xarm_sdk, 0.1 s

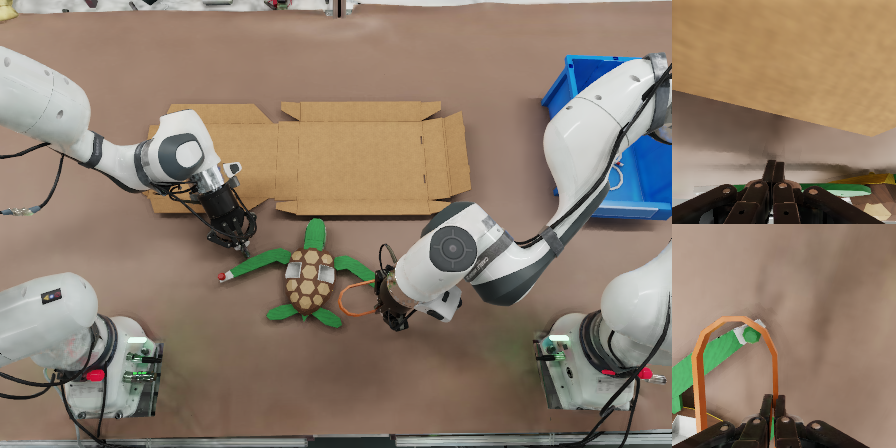R 66 -72 99, -7 21 -97, -96 -28 1, 4. L 219 239 21, -68 -36 -64, 47 -88 0, 0. Camera -96 21 1036, 36 0 -93, -1 -100 0
right.set_servo_cartesian([66.3, -71.7, 99.2, 179.6, 12.9, -73.6])
right.set_gripper_position(37)
left.set_servo_cartesian([219.2, 238.9, 21.2, 179.7, 50.3, 27.7])
left.set_gripper_position(0)

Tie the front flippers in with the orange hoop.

right.set_servo_cartesian([58.9, -78.4, 94.8, 179.9, 13.3, -72.2])
right.set_gripper_position(0)
left.set_servo_cartesian([219.4, 238.8, 21.3, 179.7, 50.2, 27.7])
